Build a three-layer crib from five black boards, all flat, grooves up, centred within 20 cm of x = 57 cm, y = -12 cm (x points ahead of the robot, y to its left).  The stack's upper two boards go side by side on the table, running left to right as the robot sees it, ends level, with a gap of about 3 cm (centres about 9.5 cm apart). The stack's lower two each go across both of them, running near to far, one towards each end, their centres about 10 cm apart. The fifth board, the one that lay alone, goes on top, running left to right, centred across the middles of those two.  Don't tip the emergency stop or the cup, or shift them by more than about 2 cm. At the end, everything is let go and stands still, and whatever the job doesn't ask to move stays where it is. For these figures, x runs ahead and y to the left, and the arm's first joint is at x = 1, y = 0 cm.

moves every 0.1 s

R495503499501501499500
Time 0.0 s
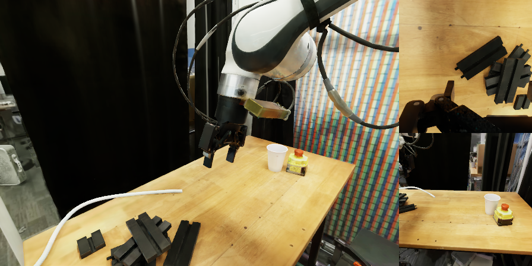C521 R509567357477597487433475430084e615467296

R491505499501502497500
R476512497502503495500
R463517497504504494500
R445524496504504493500
R432530495504504492500
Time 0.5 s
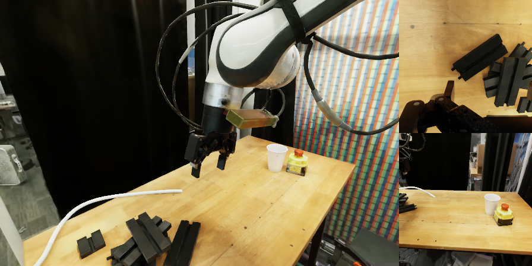C521 R503571354481598491430480431084e610467298

R423534495504505492500
R418536496503505492500
R421535497503506492500
R425534499503506492500
R436529501503506492500
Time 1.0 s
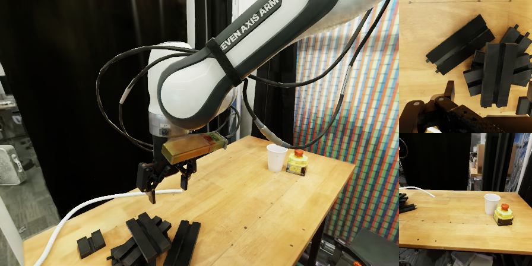C521 R476585349492600497425492435084e586472313

R447524501502506492500
R463517502502505492500
R475511504502504492500
R486504505502503494500
R493500506502503495500
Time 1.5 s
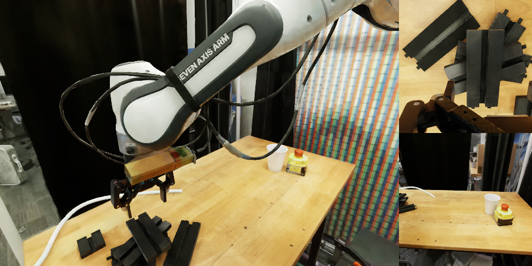C521 R464592348497600499422497438084e573480319

R498497506502502496500
R500496505501501496500
R501497505501501497500
R501497504501501497500
R500498503
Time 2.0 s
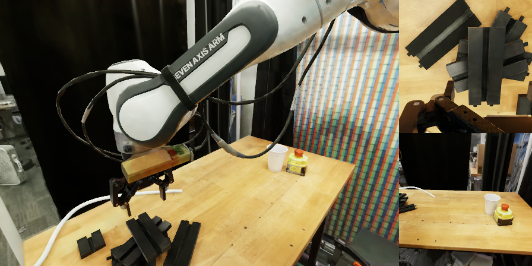C521 R464591349499600499421499439084e572481320

hold
hold
hold
hold
hold
